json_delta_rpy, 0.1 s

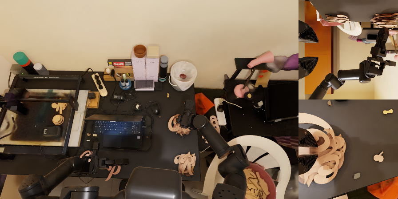R 501 -184 85, 24 1 -97, -26 -96 -7, 14. L 217 151 201, 11 -99 0, 0 0 100, 28. Camera 70 9 1344, 43 2 -90, 3 -100 -1

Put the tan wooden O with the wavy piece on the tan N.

{"right": {"position": {"x": 4.0, "y": -4.0, "z": -1.6}, "rotation": {"roll": 1.3, "pitch": 0.2, "yaw": 0.5}, "grip": 0.00}, "left": {"grip": 0.28}}
